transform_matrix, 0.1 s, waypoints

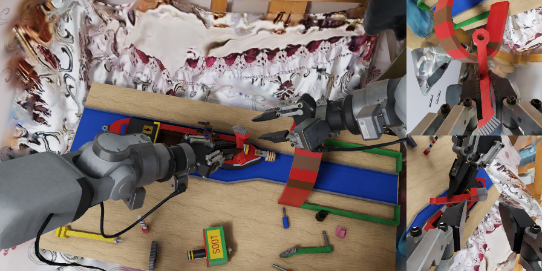R 478 -38 485, 13 77 -63, 64 41 64, 37. L 469 2 404, 38 -76 -52, 77 58 -29, 9. Camera 106 59 1290, 40 1 -92, 3 -100 0
right matrix: -0.754 0.643 0.132 0.478 0.488 0.414 0.768 -0.038 0.439 0.644 -0.626 0.485; gripper: 0.037
left matrix: -0.518 0.766 0.381 0.469 0.288 0.576 -0.765 0.002 -0.805 -0.286 -0.519 0.404; gripper: 0.009

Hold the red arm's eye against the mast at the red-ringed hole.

right matrix: -0.754 0.644 0.132 0.478 0.489 0.415 0.767 -0.034 0.439 0.643 -0.628 0.478; gripper: 0.036
left matrix: -0.523 0.761 0.384 0.469 0.284 0.580 -0.764 0.002 -0.804 -0.290 -0.519 0.403; gripper: 0.000
